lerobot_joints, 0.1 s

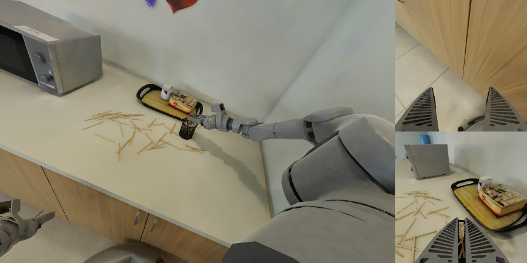R joints 45 -79 -146 -74 92 23 25, 646 -473 130, 81 33 -48, 38 -93 0, 13. L joints 67 1 0 -102 -1 54 -1, 455 224 -176, 53 -2 -85, -2 -100 1, 119. Base. Head -33 45. Camera 60 -10 641, 57 -54 -62, -45 -84 32
{"right_j1.pos": 45.3, "right_j2.pos": -79.0, "right_j3.pos": -146.0, "right_j4.pos": -74.4, "right_j5.pos": 92.0, "right_j6.pos": 22.9, "right_j7.pos": 25.4, "right_grip.pos": 11, "left_j1.pos": 66.8, "left_j2.pos": 1.0, "left_j3.pos": 0.3, "left_j4.pos": -102.4, "left_j5.pos": -0.7, "left_j6.pos": 53.7, "left_j7.pos": -1.1, "left_grip.pos": 99, "forward.pos": 0.0, "left.pos": 0.0, "turn_left.pos": 0.0, "pan.pos": -33.4, "tilt.pos": 45.2}

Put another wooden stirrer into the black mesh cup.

{"right_j1.pos": 52.6, "right_j2.pos": -81.2, "right_j3.pos": -147.1, "right_j4.pos": -76.5, "right_j5.pos": 87.3, "right_j6.pos": 14.2, "right_j7.pos": 25.6, "right_grip.pos": 11, "left_j1.pos": 66.8, "left_j2.pos": 1.0, "left_j3.pos": 0.3, "left_j4.pos": -102.4, "left_j5.pos": -0.7, "left_j6.pos": 53.7, "left_j7.pos": -1.1, "left_grip.pos": 99, "forward.pos": 0.0, "left.pos": 0.0, "turn_left.pos": 0.0, "pan.pos": -33.4, "tilt.pos": 45.1}
